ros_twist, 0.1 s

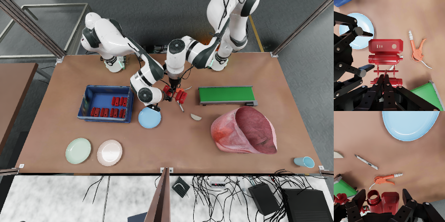R 463 -5 256, -43 19 -88, -41 -91 0, 80. L 448 64 319, 0 0 -100, -90 43 0, 4. Camera 869 24 1056, -34 -1 -94, 0 100 -2

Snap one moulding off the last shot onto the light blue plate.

right_twist: {linear: {x: 0.000, y: 0.000, z: 0.000}, angular: {x: 0.00, y: 0.00, z: 0.00}}
right_gripper: {position: 0.076}
left_twist: {linear: {x: 0.000, y: 0.000, z: 0.000}, angular: {x: 0.00, y: 0.00, z: 0.00}}
left_gripper: {position: 0.000}
